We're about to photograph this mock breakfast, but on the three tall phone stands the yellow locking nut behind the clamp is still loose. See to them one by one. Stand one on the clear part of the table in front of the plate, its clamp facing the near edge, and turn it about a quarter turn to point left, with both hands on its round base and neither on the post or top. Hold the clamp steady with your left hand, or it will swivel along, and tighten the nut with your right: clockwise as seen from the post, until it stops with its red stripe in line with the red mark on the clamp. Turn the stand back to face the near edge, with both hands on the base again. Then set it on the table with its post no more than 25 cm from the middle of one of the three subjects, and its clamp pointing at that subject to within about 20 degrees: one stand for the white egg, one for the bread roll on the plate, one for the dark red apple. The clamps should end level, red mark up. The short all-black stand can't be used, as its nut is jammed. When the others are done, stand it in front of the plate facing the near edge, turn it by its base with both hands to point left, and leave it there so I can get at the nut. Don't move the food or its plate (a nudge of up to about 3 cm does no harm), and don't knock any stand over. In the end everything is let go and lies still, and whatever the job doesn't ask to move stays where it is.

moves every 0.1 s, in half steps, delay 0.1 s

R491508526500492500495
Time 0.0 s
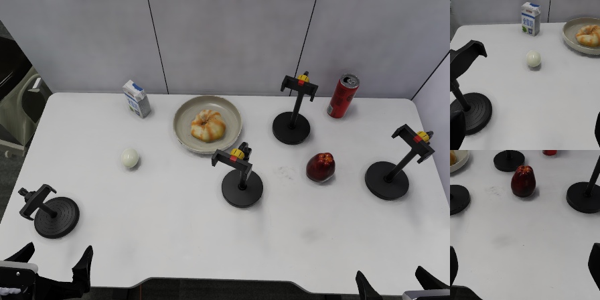C560 R573656278492552585600504508100 L426653288503550587600502495100

R481514553502484502495
R469522574502478502493
R462522580504478502495
R460522580506480500500
R454522576506480498495
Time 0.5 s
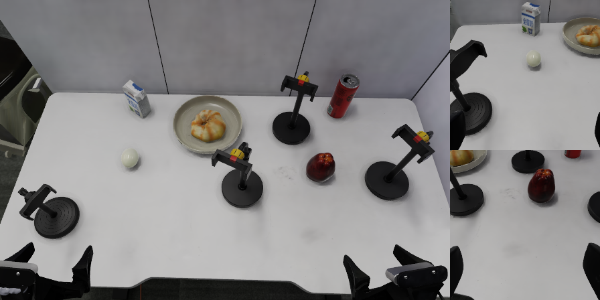C560 R568660288480553583598505520092 L426653288503550587600502495100

R449522573508480498495
R445522571508480498500
R462514548506486498500
R458514544508486498495
R450518548508484496495
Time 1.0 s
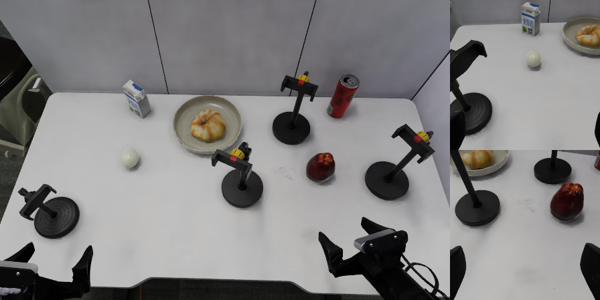C560 R558664301470551581595505532086 L426653288503550587600502495100

R441524557508482496500
R458516542508488498500
R456516540508486500494
R448522545506484500494
R436526553506480500500
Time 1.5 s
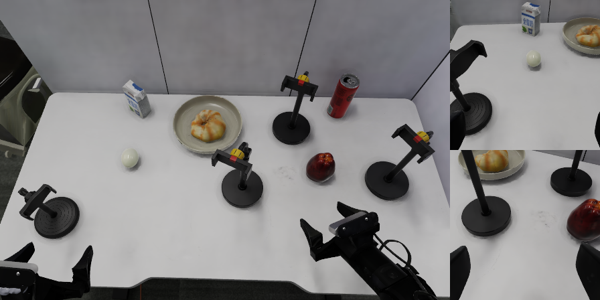C560 R549669310464550579591501541079 L426653288503550587600502495100

R454516538506484502500
R450510540508482504495
R444516549508478504495
R437516559510474504500
R454510542508482504500
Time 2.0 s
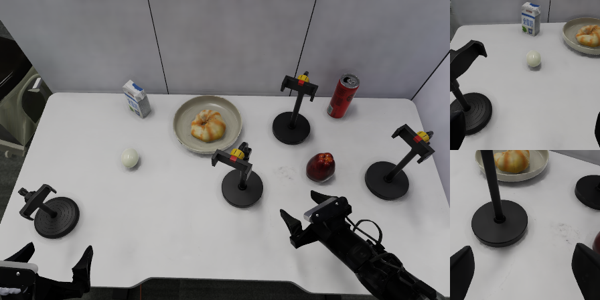C560 R539676319454549574585499553074 L426653288503550587600502495100

R454512542506482506500
R454516548506480508500
R452518552508478506500
R458514544508480506500
R466512536506482506500
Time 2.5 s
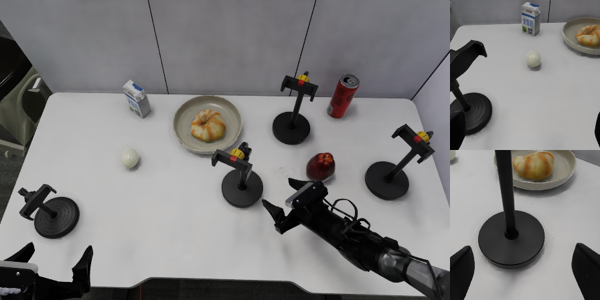C560 R529681328443547568577500564074 L426653288503550587600502495100

R471512529504486506500
R477510523504488506500
R481506519504490506500
R485504517504492504500
R485504517504492504500
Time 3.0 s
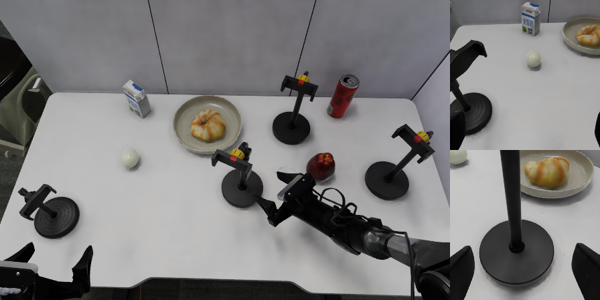C560 R525684333437544564571500570074 L426653288503550587600502495100

R487504517502492504500
R487504517502492504500
R489502513502494504500
R492500508
R496498506
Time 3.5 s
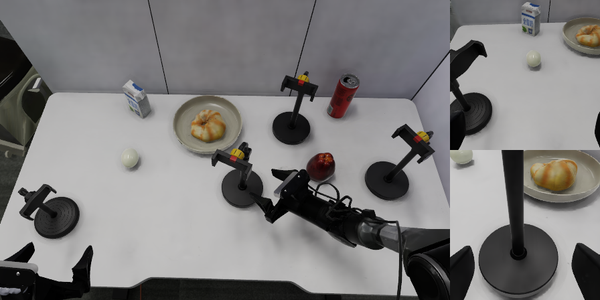C560 R522686335434543561568500574074 L426653288503550587600502495100

R498496506
R498496506
R498498504
hold
hold
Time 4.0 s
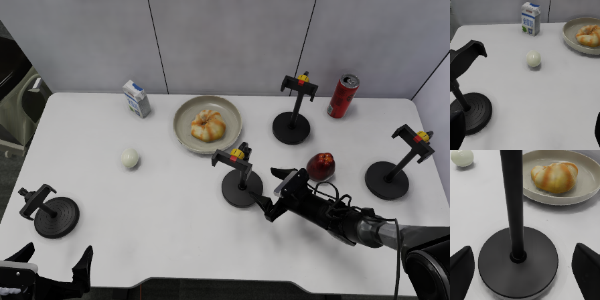C560 R522686335433542561567501574074 L426653288503550587600502495100

hold
hold
R477504511
R455508522
R444512533
R444520537
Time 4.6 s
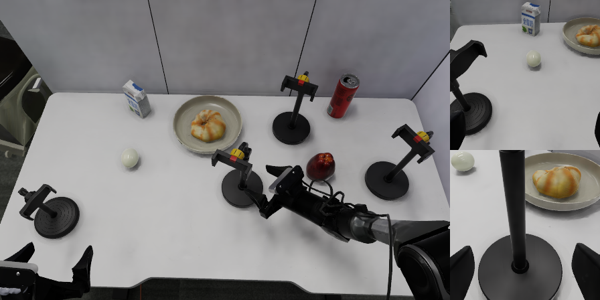C560 R518686338432541561567502574074 L426653288503550587600502495100

R455524532500502498478
R463522528500502498478
R479516515500502496460
R490508504500500496460
R498506498500500496462
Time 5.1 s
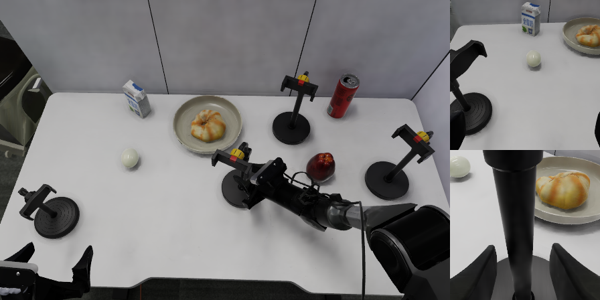C560 R510689344432540561568502574029 L426653288503550587600502495100

R500506498500500496480
R500506498500500496485
R500506498500500496485
R500506498500500496485
R500492496 L515514521498504494487
R502476496 L528530545497508488487
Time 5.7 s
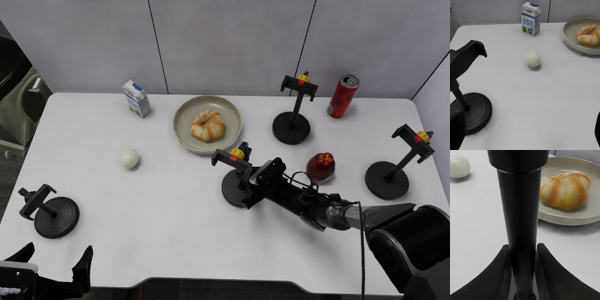C560 R509689344432540562568502574015 L426654288503550587600502495097

R502478496 L526526541497508488494
R498464496 L530530547499508484486
R492450496502496502490 L535536552499508480486
R488438499502494504490 L543546562497508476494
R486440501504496508490 L532530545499506482500
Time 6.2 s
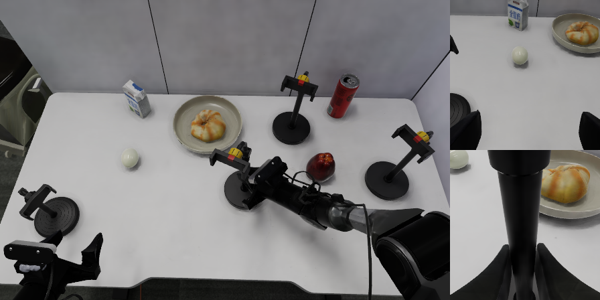C560 R510689343435546560568500574015 L431662297512553584599493491075

R474430501509492512490 L534530544501506480487
R460416500511486514490 L538538548499504478487
R448406498511482516490 L545548554497504474493
R450406500513484517490 L532532541499502480500
R444406499513482519490 L536532536499496478486
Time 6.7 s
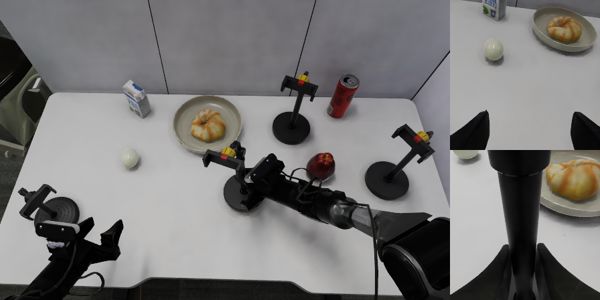C560 R508687341434552554563500578015 L439671306524553581597479485062

R440410499513480519490 L546540538497494476487
R434414497511478519490 L556548541495494472494
R444420499511482519490 L539530530497492480500
R444430497509480520490 L541518522499488482486
R458438496509486518490 L529518511498488492486
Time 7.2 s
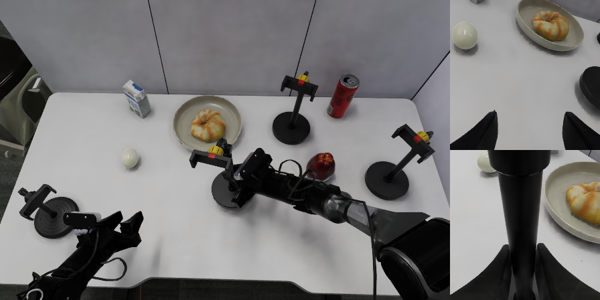C560 R500682341428550548555499584015 L448679313532552579592464486045

R450438494507482518490 L537532510494482494494
R439436491507478520490 L545544510492478494500
R446434493507480520490 L537530510496482494500
R443438491507478522490 L546516504500480492487
R443444491507478520490 L556514495500478494487
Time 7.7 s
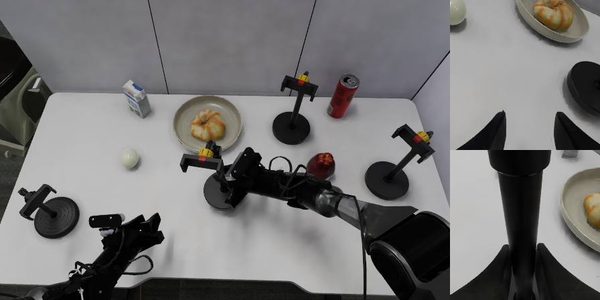C560 R495683340424550541547499588015 L458686314528556578591460496032

R445446491507480520490 L560514491500476494494
R449446490507482520490 L548516494500476496500
R458446492507486520490 L538512490500480496500
R466446496507488520490 L529510487502484498500
R470446497507490518490 L521508487502486500500
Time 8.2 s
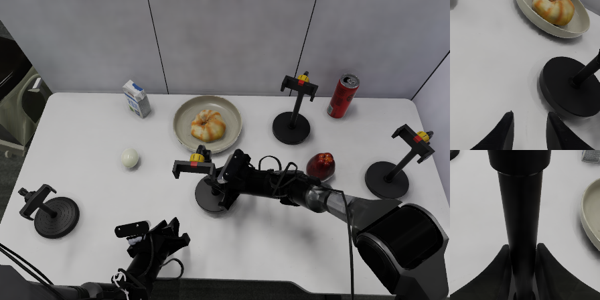C560 R489686338420550534539501592015 L469690312519556580591458507023

R472444499507492518490 L516506489504488500500
R474442499509492520490 L512504491502490500500
R474440499509492520490 L510504492502492500500
R474440499509492520490 L510504494502492500500
R474440499507494520490 L510504494504492500500
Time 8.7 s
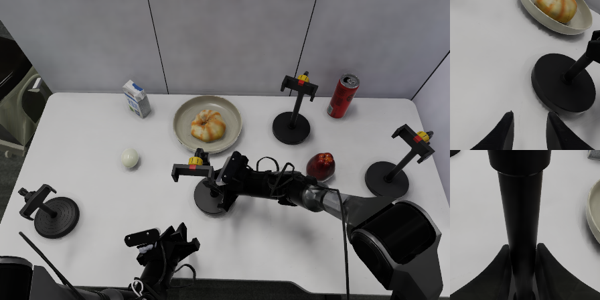C560 R488688338420550532537500593015 L473692309515556581590459512023

R476442499507494520490 L510502494504494500500
R476440501505494518490 L506500496502494500500
R478440501505494518490
R478440499505496518490
R480440499505496518490
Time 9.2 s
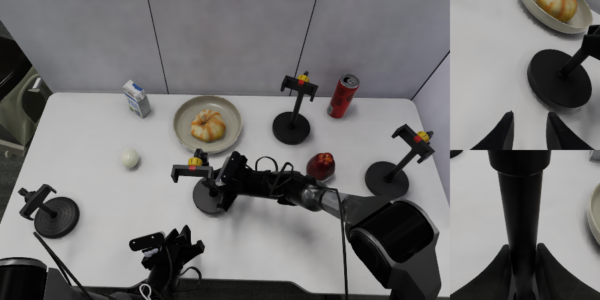C560 R488688338419550532536500593015 L475692308513556582590458515023

R480440499505496518490
R482444499505496516490
R486452501505498514490
R490466500504498510490
R496484500
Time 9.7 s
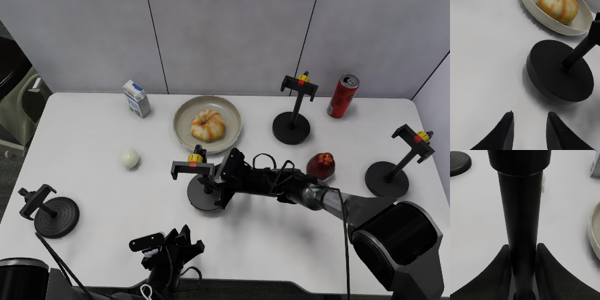C560 R485682338416544531535501594015 L475692308512555583590458515023

hold
hold
hold
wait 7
R502518500
R500532502
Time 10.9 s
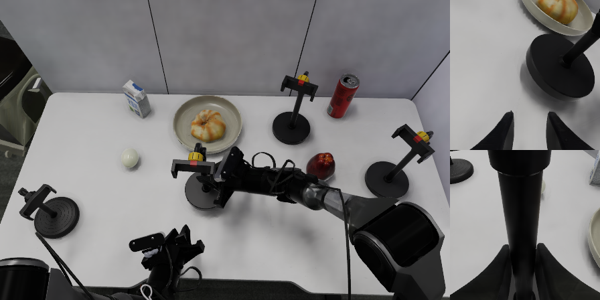C560 R485681338415542531534500594015 L475692308512555583590458515023

R500542500
R500548498
R500544496
R500538496
R500532496
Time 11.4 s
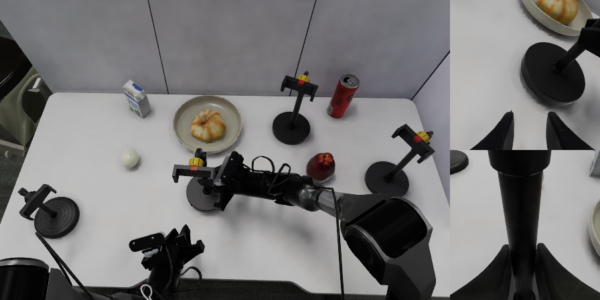C560 R485687339415542532535499594015 L475692308512555583590458515023

R500528496
R500522494498498500537
R500518494496498500537
R502522494496500496528
R510544494494500490508
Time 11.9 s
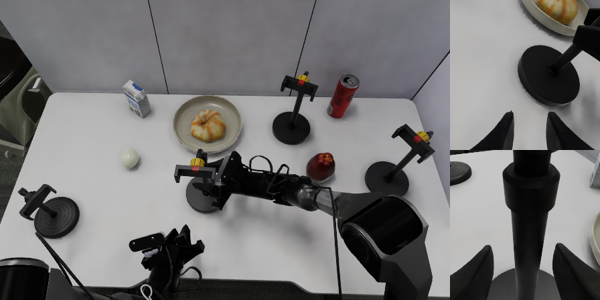C560 R483684339413536532534499594047 L475692308512555583590458515023

R514554493491502486500
R514556491491500486500
R514554493491500486500
R539548484491502488500 L500506508
R565536477494502490500 L503510516
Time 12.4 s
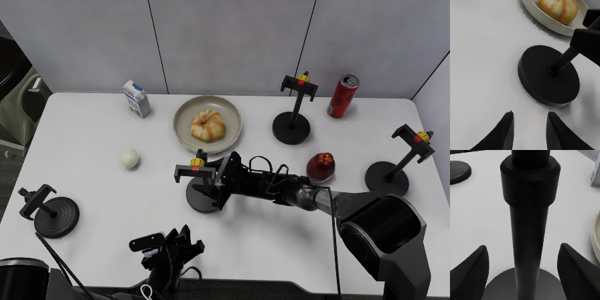C560 R484687339413538532534500594051 L474692308512555583590458515023

R583526484486506495500 L505514524
R586512498478510501500 L507518528
R556500501482508505500 L509514518
R533506512474512505494 L511518519
R517512527468516504494 L511522525
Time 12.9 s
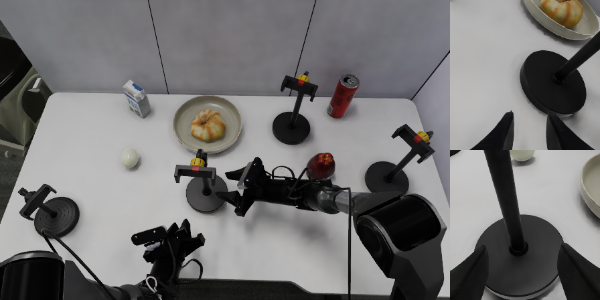C560 R498693337417546531540510591050 L474695313510554583590459516023

R510516538462518504483 L511524529
R508522544464520502486 L509522526
R508524538468518500493 L509518522
R505518526480512499500 L507512512
R505514522484510499489 L506510508
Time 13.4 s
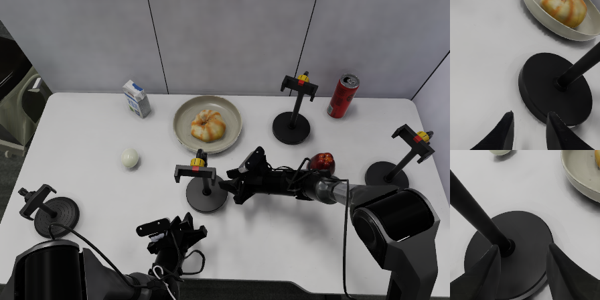C560 R499697342419550529549530582032 L475698318510554583590459516023

R505512522486508499489 L506510506
R505512524486510501495 L506510508
R505512524486510501500 L504510508
R505512524486510499500 L504510506
R505512524488510499500 L504510506
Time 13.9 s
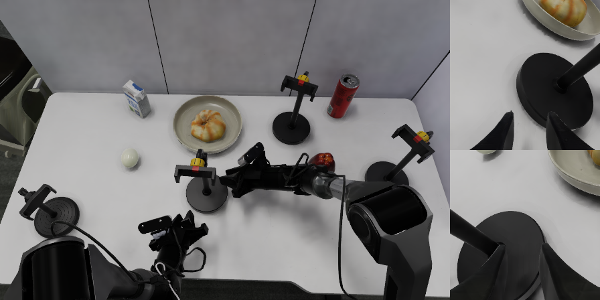C560 R499699345420553528552538576022 L476699320511554583590459515023

R505510520490508498500 L504510504
R507508516494506498500 L504508502
R507504512 L504506500
R506502510 L504504500
R506502510 L504504500
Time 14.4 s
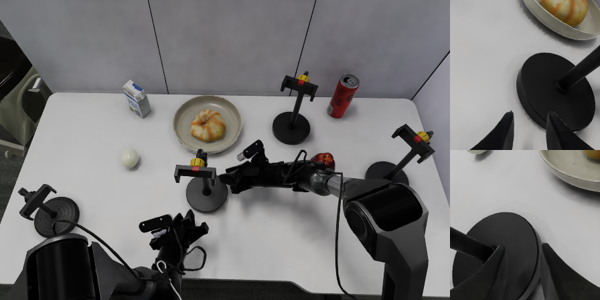C560 R499700347421555528555542572022 L476700320511554583590459515023

R506500510 L502504500
R504500508
R502500506
hold
hold
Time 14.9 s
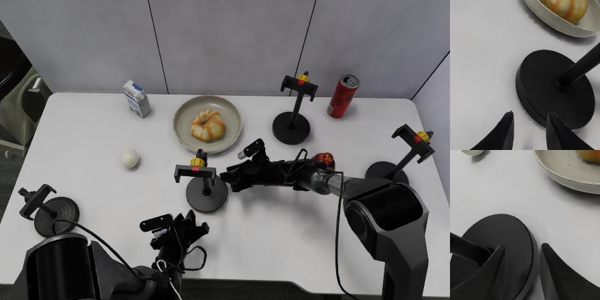C560 R499700348422555529556542572022 L476701320512555582590459515023

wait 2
R486518509500502500500 L507516524500502500500
R475534517500504500500 L514532547502504500500
R473534515 L516532545
R474530501 L518528531
R477526489 L517526521
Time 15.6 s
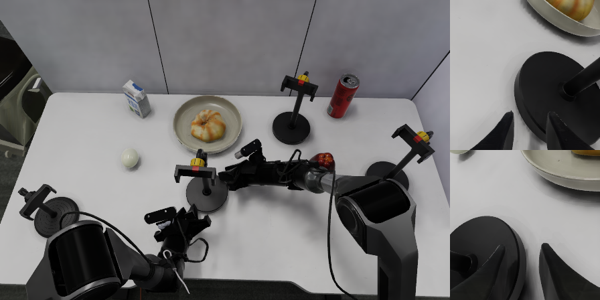C560 R498706351423556530558542570022 L477706326512556582590459514023

R475520481 L517522519
R473516475 L515518519
R476510467500504502500 L511510521502506500500
R482508463500508500500 L507510524500510500500
R490508460500514500500 L503510524498516502500
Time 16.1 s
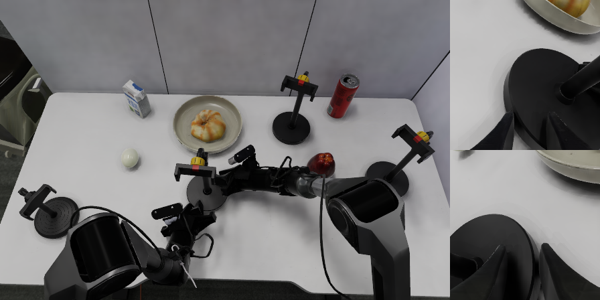C560 R494708349423555533559542569022 L480708330514554583590457512023

R488508451498514500500 L501510524498522502500
R485508443498516500500 L499510520496530504500
R483508437498518500500 L497510516496534504500
R479508431498522500500 L499510514496540504500
R474508427500524500500 L503510514496544502500
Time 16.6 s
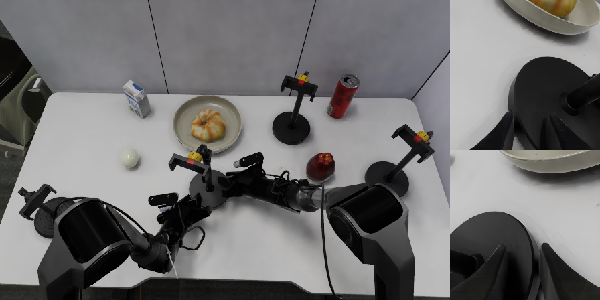C560 R499708349433555550574543552022 L479708336527553580591458497024

R472508427500524500500 L507512512496546502500
R470508427500524498500 L510512510496548504500
R466506428500526498500 L518510507496550504500
R467506430500526496500 L522510507496550504500
R465506432500526496500 L528512505496552504500
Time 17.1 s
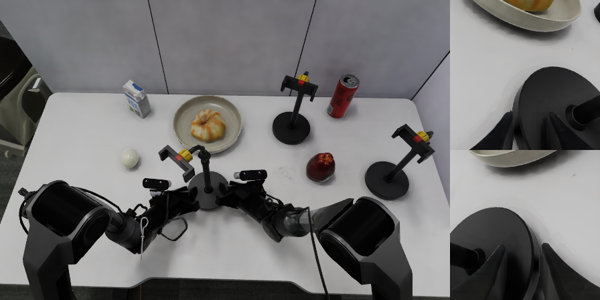C560 R500708343450555567585545527022 L477708341548554570587457474024

R463506434500524496500 L534510502498554504500
R461506436500524496500 L538510500498556504500
R459506440500524494500 L542510496498556504500
R457506448500526494500 L546510492498556504500
R456506454500528496500 L547510488498556504500
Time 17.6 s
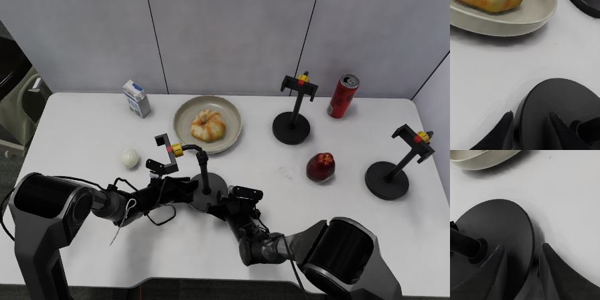C560 R499708336472555579590544501023 L479708347565554553576458450024

R456506458500526496500 L547510484498554502500
R456506462498522498500 L547510478498552502500
R468504465498510498500 L529508481496538500500
R480502467 L509504486496528498500
R496486462498492496500 L488486491494516498500
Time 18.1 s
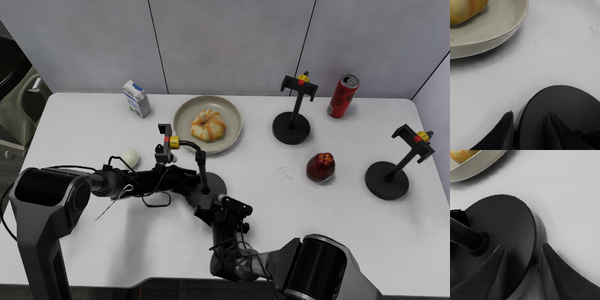C560 R496708332491554584588544481023 L482708350576555535561461431024

R510470455498490496500 L470470497496508498500
R517456447498492496500 L460454496
R521450447 L458440496
R514466461 L474452495
R511482477 L492472492
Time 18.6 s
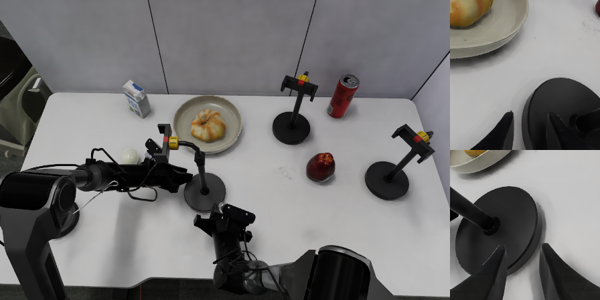C560 R497702324487555582588544484022 L475703350577557530558460429023

R510492490 L502486492
R510494494 L506488492
R510494496 L508486494
R510494496 L508486494
R508494498 L506490496
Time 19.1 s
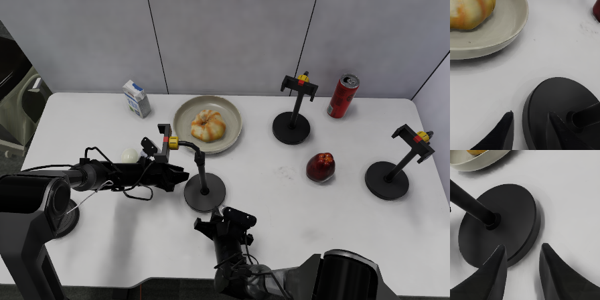C560 R497701322487556582589543484022 L473702349577556530557459429023

R504496498 L504494498
L502498500
hold
hold
hold
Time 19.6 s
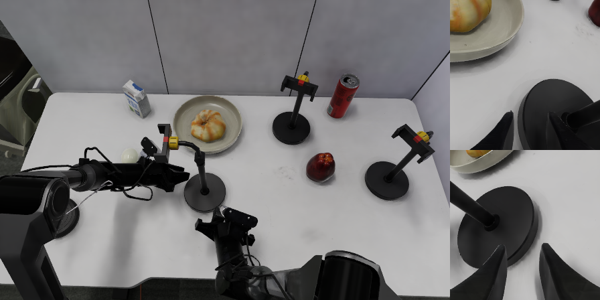C560 R498700322488555582589542485022 L474701349578556529556459429023

R499484512510486498500 L502480490496492492505
R497466522518472495500 L503462480491484484505
R493454526524462495506 L503450472489476477508
R493450530526460495506 L503446472487472473506
R491452528526460495507 L499446472487472473508
R491452526524458495500 L497446474489470473505
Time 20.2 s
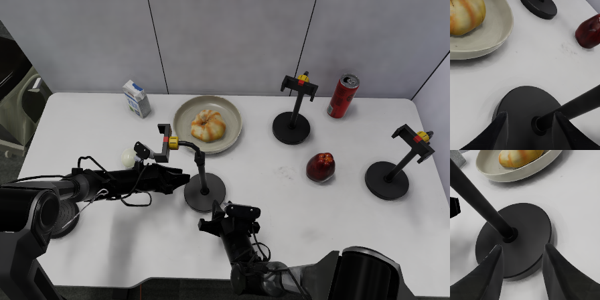C560 R498694325472546585592538510028 L475693343580548536559448438034

R491450526526458495505 L497446474489470473508
R491448524526458495500 L497446474489470473506
R491450520526458493506 L497446472489472473508
R491450518526458493505 L497448472489472473506
R491450516526460493506 L495448472489474471508
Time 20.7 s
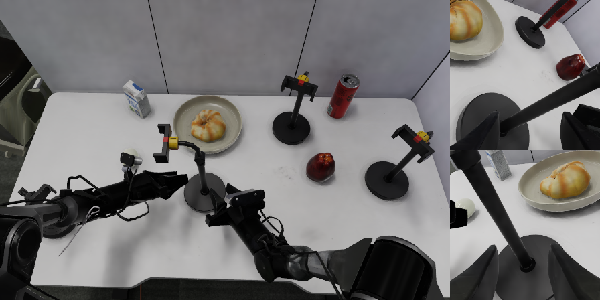C560 R496683331450533580586528543037 L474681337579537549559433455047

R491452514526460491500 L495450472489474471506
R493452514528460491505 L493450472489474471508
R493452512527460489500 L493452474489474471506
R490452510527462489506 L489452477489474471508
R489448513530462491500 L487454477489474471506
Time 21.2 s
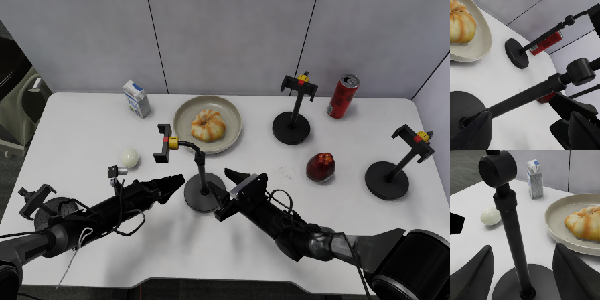C560 R495673333430522568571512569045 L473670330575525561550419470060

R489446513530462491500 L485456477489474471505
R489446513530464491500 L483462479489474471500
R488442511532464490500 L479464483489474471500
R488442511532464490500 L477466485487474471500
R488442509534464490500 L475466487486476469500
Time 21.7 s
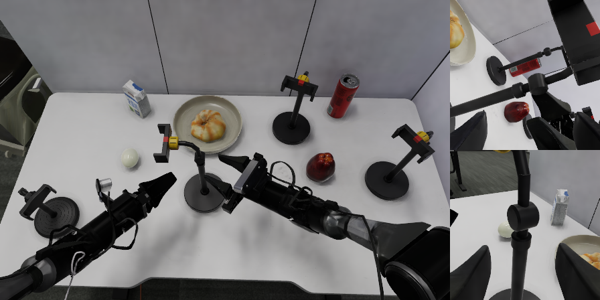C560 R493663335415515551550490586048 L471659325569512572535408482066

R486444509534464490500 L473468487486476469500
R484446509534466490500 L472468491486478469500
R484450509531466488500 L472468495486480469500
R484458509529468489500 L474468501486480469500
R484462511529468487500 L478468507486482469500
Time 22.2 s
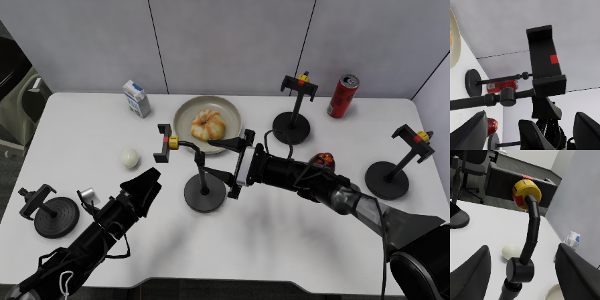C560 R489651336405511530525464590048 L466650322559501581514401492066

R488474511521474489500 L489480517489486477500
R492484510514482491500 L499490522491492486500
R496494510508490494500 L507492524496496494500
R499496512506492496500 L509496524
R501496514506494496500 L511498523498498500500
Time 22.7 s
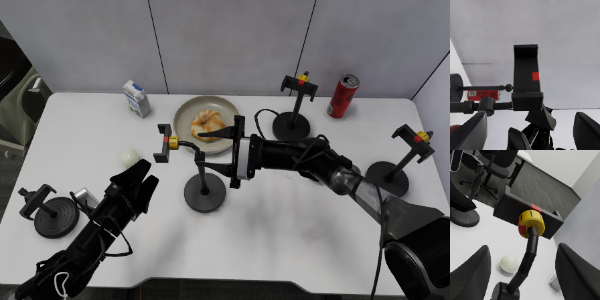C560 R486645335402513516507449586048 L464646324553497585500400497066

R501494516504494496500 L511496523
R501496516504496496500 L511494523500498500500
R501498514 L509496518
R503502514 L507496512
R503504514 L504498510
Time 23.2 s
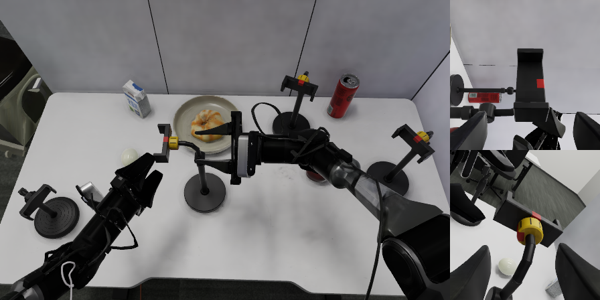C560 R485644335402515511501445583048 L466646327552499586499400499066

R503504516 L504498508
R503502516 L504498508
R505502512 L504498508
R502502508 L502498506
R502502504
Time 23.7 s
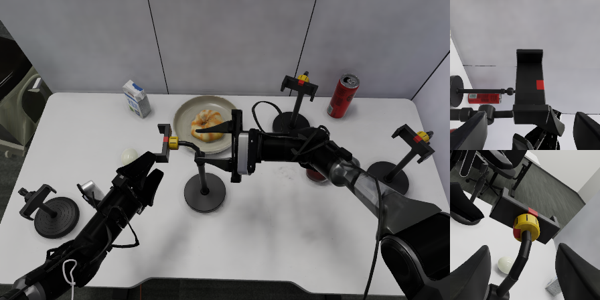C560 R486644337402515512502446584048 L466646328552499586499400499066

hold
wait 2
R480500503 L506500510
R460502506500502500500 L511498518500498498500
R464504508 L511498516
R460504504 L509498514500498498494
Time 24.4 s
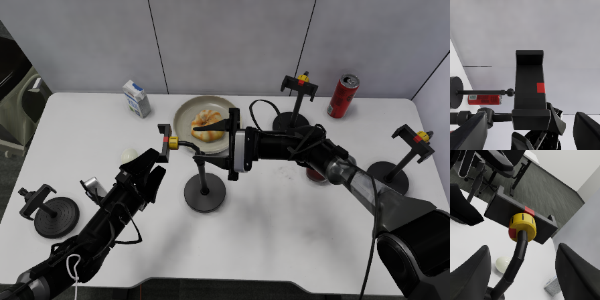C560 R483645338402516513502446584048 L467646330551499586500400499066

R462502504500504500500 L509498514500498500494
R460500504 L509498514
R470500503 L506498510
R476500503 L506500508
R478500503 L506500508
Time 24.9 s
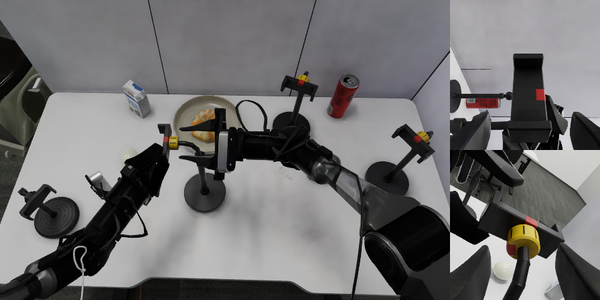C560 R477646339402516514503445584048 L469646333550499586500400499061

R476500503 L506500508
R476500501 L504500508
R482500501 L504500504
R490498498 L498500496500500498490
R496496498 L496500490500500498490
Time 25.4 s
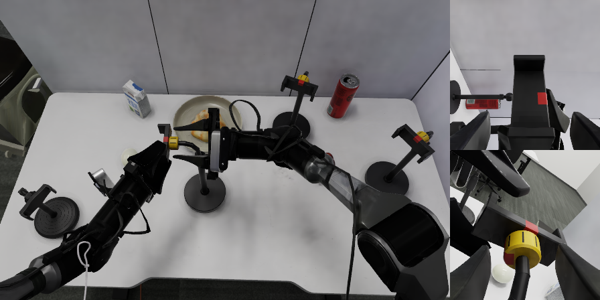C560 R474646339402516514503445584048 L470646334550499586500400499058

R498496498 L496500490498500498495
R498496498500502502490 L496502490498500498468
R498496498500502502490 L496502492498500498469
R498496498500502502494 L498504492498500500483
R498498498 L498504492498500500489
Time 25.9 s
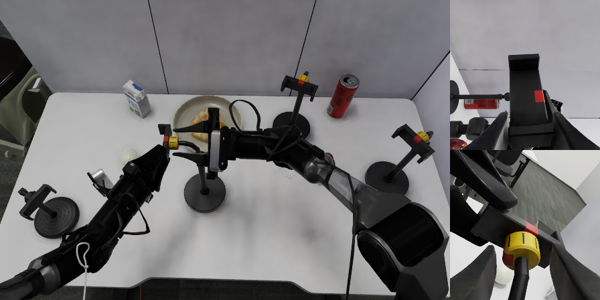C560 R474646340402516514503446584039 L470645334550498586499400498031

L498504492498500500489
R498500496 L498504494498500500489
R498500496500500500483 L498504496
R498500496500500500483 L500504498
R500496500500500500491
